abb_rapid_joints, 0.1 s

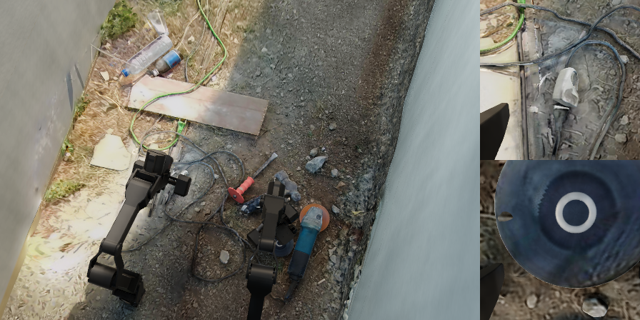R joints 14 126 92 -61 6 130, 386 -131 17, -5 -11 -99, -90 44 -1, 85. L joints 6 82 72 -44 1 1, 372 246 202, 57 4 -82, 8 -100 0, 85. Camera -123 -238 1764, 37 17 -91, 42 -91 0
T_ROB_R: MoveAbsJ [13.7,125.9,92.0,-60.6,5.7,130.4], vmax, fine, tool0;
T_ROB_R: g_MoveTo 84.6;
T_ROB_L: MoveAbsJ [5.9,82.1,71.8,-44.4,1.2,1.5], vmax, fine, tool0;
T_ROB_L: g_MoveTo 85.2;

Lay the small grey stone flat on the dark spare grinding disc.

T_ROB_R: MoveAbsJ [15.1,126.1,98.2,-67.3,5.6,131.9], vmax, fine, tool0;
T_ROB_R: g_MoveTo 85.8;
T_ROB_L: g_MoveTo 86.0;
